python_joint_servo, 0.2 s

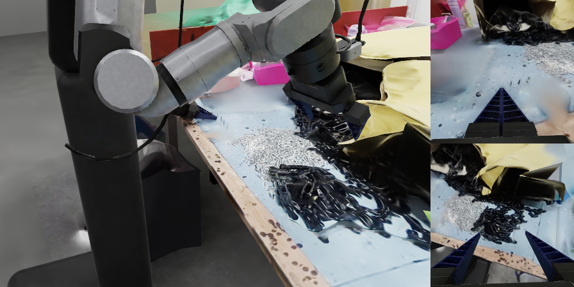R joints 3 -22 -16 -128 -37 87 -104, 349 -306 216, 56 17 -81, 28 -96 0, 103. L joints -7 34 -69 -63 -96 49 -58, 310 207 11, 90 -20 -38, -21 -98 0, 3. Camera -117 -840 556, 33 80 -50, 93 -38 0
right.servo_j([0.051, -0.383, -0.282, -2.240, -0.644, 1.512, -1.811])
right.gripper.move(0.103)
left.servo_j([-0.128, 0.598, -1.210, -1.104, -1.671, 0.851, -1.013])
left.gripper.move(0.003)

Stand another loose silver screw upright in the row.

left.servo_j([-0.131, 0.592, -1.213, -1.092, -1.673, 0.851, -1.020])
left.gripper.move(0.000)
